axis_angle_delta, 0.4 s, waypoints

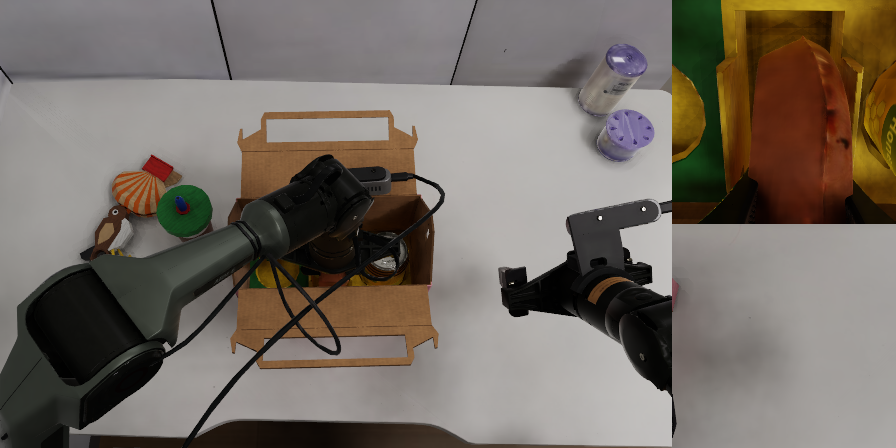R 250 -255 190, 56 12 -82, 21 -98 0, 96. L 276 4 116, 1 0 -100, 2 -100 0, 28. Camera 10 5 863, 40 -1 -91, 0 -100 1

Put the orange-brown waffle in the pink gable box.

right position: 0.1 -0.1 0.0; rotation: 0.11 0.19 -0.98 0.6; gripper: 9.6
left position: -0.2 0.3 3.6; rotation: -0.67 0.75 0.01 0.1; gripper: 4.6
